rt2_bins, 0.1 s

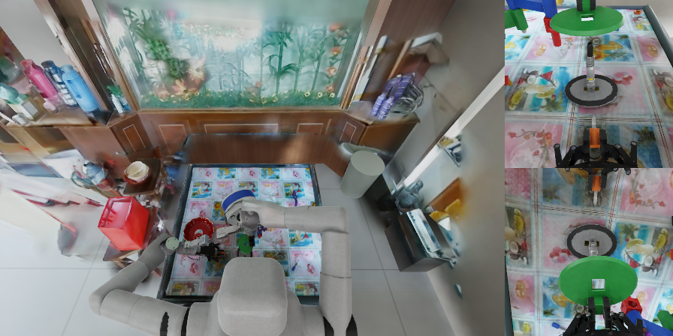R 354 20 164, 0 0 -100, 99 15 0, 10. L 336 172 55, 7 -87 -49, -100 -8 0, 12. Camera -72 14 1237, 64 0 -77, 2 -100 1

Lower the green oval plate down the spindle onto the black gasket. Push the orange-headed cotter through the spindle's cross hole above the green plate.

0 127 129 124 128 128 124 255 129 128 128 128 128 128 255
